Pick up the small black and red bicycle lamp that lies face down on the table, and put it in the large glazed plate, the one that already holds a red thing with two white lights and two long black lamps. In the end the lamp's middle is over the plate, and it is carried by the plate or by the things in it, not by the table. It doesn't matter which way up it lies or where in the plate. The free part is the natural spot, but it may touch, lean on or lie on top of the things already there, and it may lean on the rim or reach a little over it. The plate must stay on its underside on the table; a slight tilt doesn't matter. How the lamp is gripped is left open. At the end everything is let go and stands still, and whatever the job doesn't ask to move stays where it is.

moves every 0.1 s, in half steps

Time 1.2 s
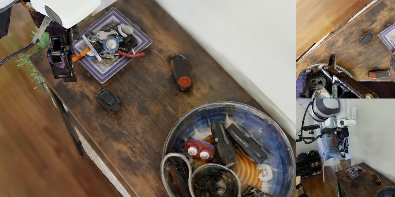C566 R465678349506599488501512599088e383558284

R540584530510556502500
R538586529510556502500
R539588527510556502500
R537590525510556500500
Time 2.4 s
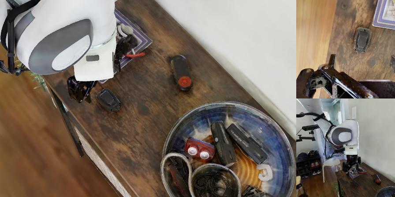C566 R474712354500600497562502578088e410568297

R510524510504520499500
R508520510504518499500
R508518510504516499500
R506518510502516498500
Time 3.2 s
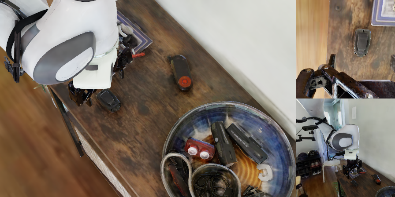C566 R475718354500600499571501570088e413571299

R504508509502510500500
R504502509502506500500
R506500510
R506500510
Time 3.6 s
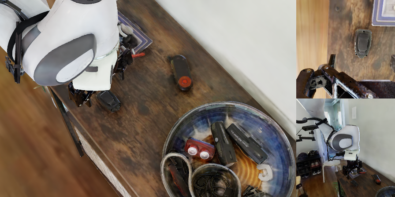C566 R474719354499600499572501569088e414571299

R506500510
R504500509
R503500507
R501500504
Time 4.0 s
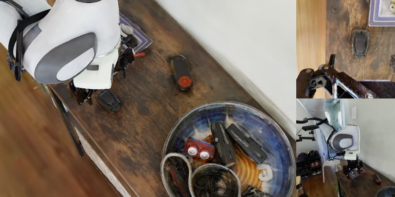C566 R475719355499600500573500568088e414571300

hold
hold
hold
hold
R499528504500500500484
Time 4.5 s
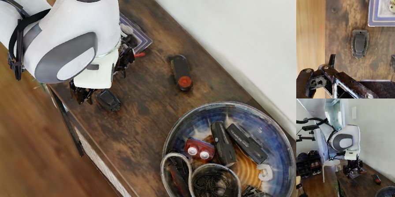C566 R475719355499600500573500568088e414572301

R498550508500500500485
R498554508500500500485
R501560506
R503554505
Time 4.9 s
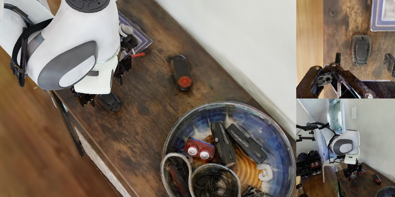C566 R474726356499600501574500567072e418575303

R506546501
R506538501
R506530501
R504524499
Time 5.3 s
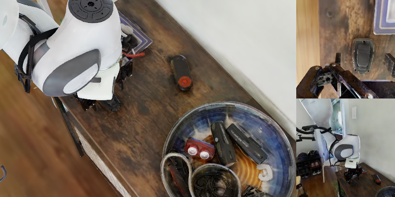C566 R475732356499600501574500567072e421579306

R504520499
R502518498
R502518498
R502518498
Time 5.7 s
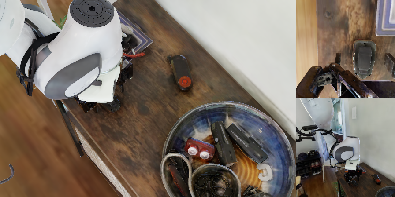C566 R475735356498600501574500567072e423581307

R504512499
R504506499
R504502499
hold
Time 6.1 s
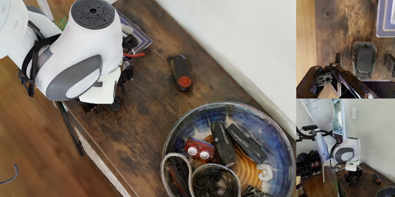C566 R475737357498600501574500567072e423582308

hold
hold
hold
hold
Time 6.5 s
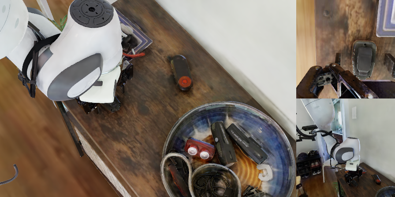C566 R475736357499600500573500568072e423582308

hold
hold
R498500500500500500460
R498500500500500500460
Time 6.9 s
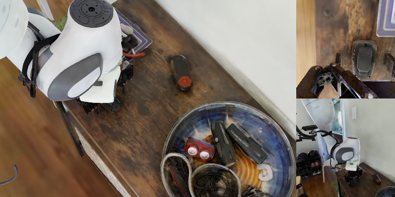C566 R475736356500600500573500568064e423582308

R498500500500500500460
R498500500500500500460
R498500500500500500460
R498500500500500500464
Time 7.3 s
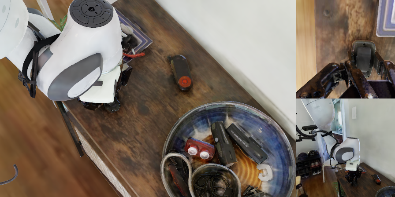C566 R475736356500600500573500568036e423582308

R498500500500500500464
R498500500500500500464
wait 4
R500480498
R502462498
R516428493500494500490
R527396488500486500490
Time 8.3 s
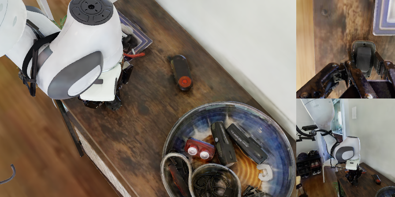C566 R476734357501600500573499568036e422580306

R553378473498470502490
R574372462500456502490
R586394456499452504490
R588422456501454504490
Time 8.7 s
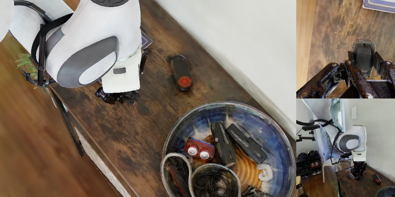C566 R488718352502600499559499581036e419574300

R580446463501458506490
R579462469501458506490
R582470474501458506490
R583478478501458506490
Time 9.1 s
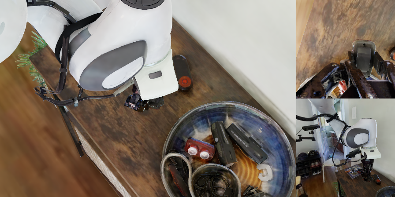C566 R500712346503600499543500590036e421574296

R589488477503458507490
R594494476503456507490
R594498474503458507490
R596502473501458506490
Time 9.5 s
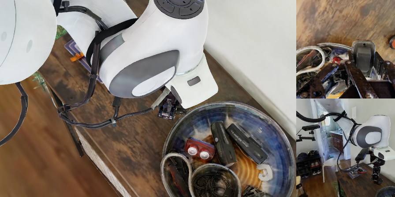C566 R512710342502600499525500597036e426578294

R598506473501458506490
R596506477501458506490
R598512477503456507490
R600518476503456507490
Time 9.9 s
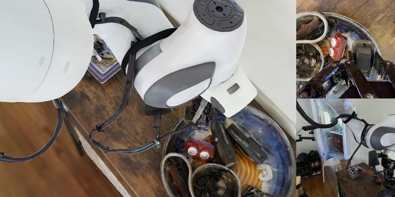C566 R523711338502600499508501600036e432583292

R596522475503458507490
R589530477503464505490
R578532483505468505490
R567532486505474505490
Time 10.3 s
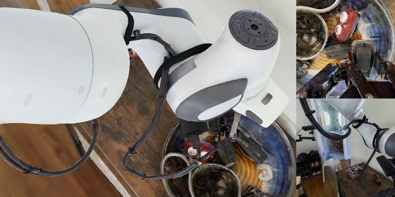C566 R537717333502600498490502599036e440592291

R549522491505480505490
R538520494503486505490
R528516496503490505490
R523514497503492505490
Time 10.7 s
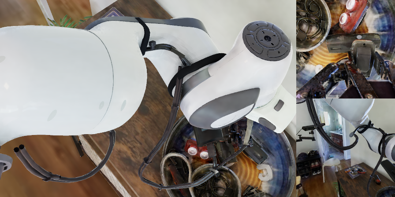C566 R541721332502600498485502599036e444598291

R519512496505492505490
R517510496505494505490
R515510495505494505490
R513512495503494505490
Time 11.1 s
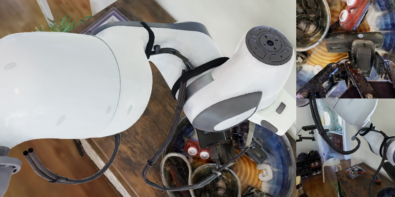C566 R543724332502600499485502599036e446600291

R513512495503494505490
R512508494503494505490
R508508494503494505490
R506508493503494507490
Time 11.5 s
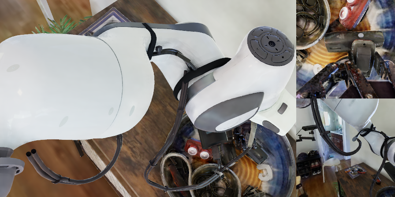C566 R544724332502600499485502599036e446601291

R506508493503494507490
R504508493503494507490
R503508495503494505490
R503508495505496505490
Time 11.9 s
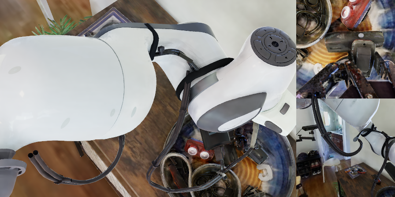C566 R544724332501600498483502599036e447602291

R503506497505498503490
R500506498
R498506500
R498506502
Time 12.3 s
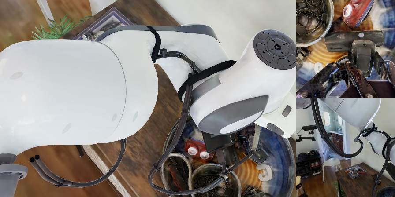C566 R545724331501600499483501598036e447602290

R498506502
R498506502
R498506502
R498506502502500502526
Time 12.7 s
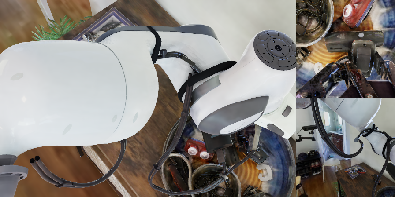C566 R545724331501600499483501598036e447602290

R498506502502500502526
R498506502502500502526
R498504502502500502520
R503494503502500500508
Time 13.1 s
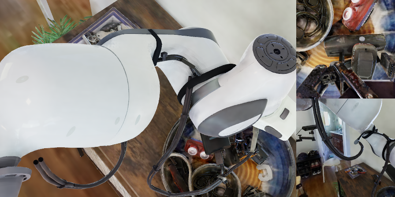C566 R544727331500600499482501598062e448603290

R505486503
R503486503
R498490502
R494494501
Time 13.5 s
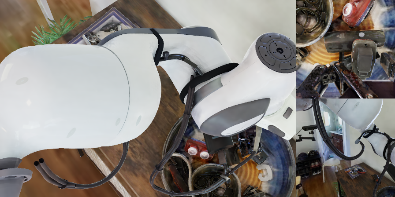C566 R545726331501600500482500598062e448604290

R494496501
R494496501
R494496499
R494478499
R494460499
R494428499
R491402496
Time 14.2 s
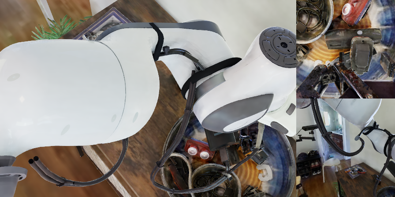C566 R545722332500600500482500598062e447602290

R485388493
R478386487
R473406484
R471428483
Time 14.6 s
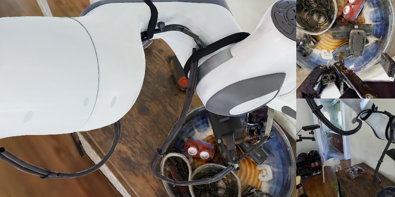C566 R545703331500600500482500598062e442593288

R476460486
R481484492
R487500495
R491506496
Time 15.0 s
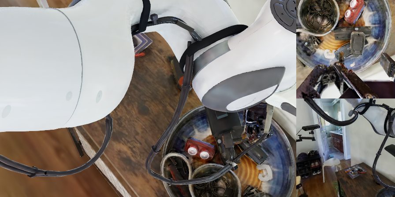C566 R543699330500600500482500598062e439589288

R493506496
R495502497
hold
hold
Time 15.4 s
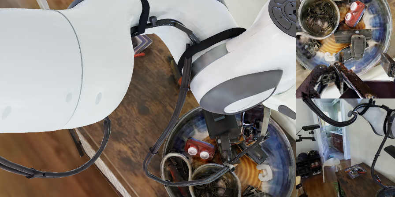C566 R542700329499600500483500598062e439589287

R504496501
hold
hold
hold
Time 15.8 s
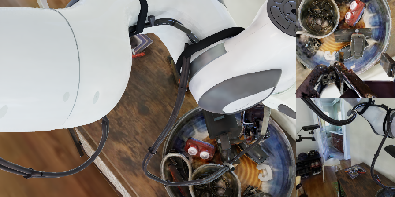C566 R542700329500600500483500598062e439589287

hold
hold
hold
hold
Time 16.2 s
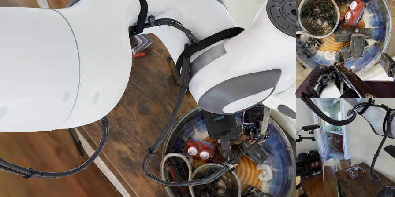C566 R542700329500600500483500598062e439589287

hold
hold
hold
hold
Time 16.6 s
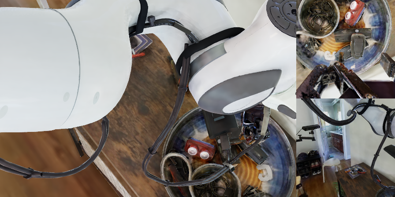C566 R542700329500600500483500598062e439589287

hold
hold
hold
hold
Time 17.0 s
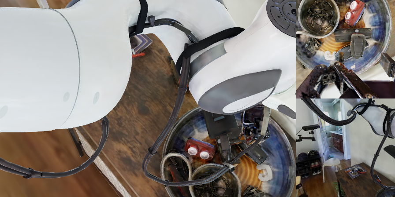C566 R542700329500600500483500598062e439589287

done
